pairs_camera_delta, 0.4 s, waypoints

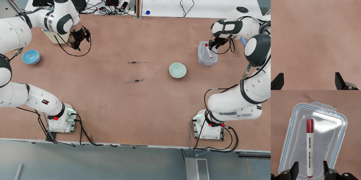R 610 -329 1203, 0 37 93, 99 -16 6, 48. L -356 -306 1070, 0 38 93, 58 -76 31, 89. Camera 1133, 0 -38 -93

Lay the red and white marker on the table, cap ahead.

R: position x=-8 y=+4 z=+51 rotation rx=-0.6 ry=+0.7 rz=+2.1 grip=-3 | L: position x=+0 y=+0 z=+0 rotation rx=-0.2 ry=-0.2 rz=-0.4
